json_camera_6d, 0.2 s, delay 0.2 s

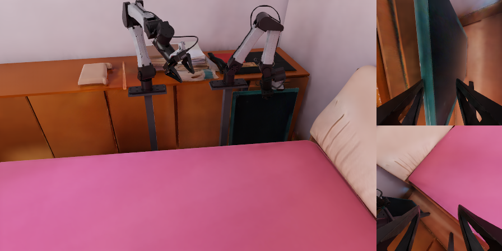R -9 -212 1110, 63 78 7, -70 60 -40, 70. L 486 -199 1633, 26 36 90, 7 92 -38, 61. Camera 926, -1 -80 -61
{"right": {"position": [-0.009, -0.212, 1.110], "rotation": [0.350, -0.201, -0.915, -0.697, 0.596, -0.398], "gripper": 0.070}, "left": {"position": [0.486, -0.199, 1.633], "rotation": [0.963, -0.161, -0.215, 0.068, 0.920, -0.385], "gripper": 0.061}}

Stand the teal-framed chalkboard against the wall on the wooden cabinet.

{"right": {"position": [-0.009, -0.212, 1.110], "rotation": [0.349, -0.201, -0.915, -0.697, 0.596, -0.397], "gripper": 0.070}, "left": {"position": [0.496, -0.176, 1.588], "rotation": [0.962, -0.163, -0.219, 0.080, 0.935, -0.346], "gripper": 0.060}}
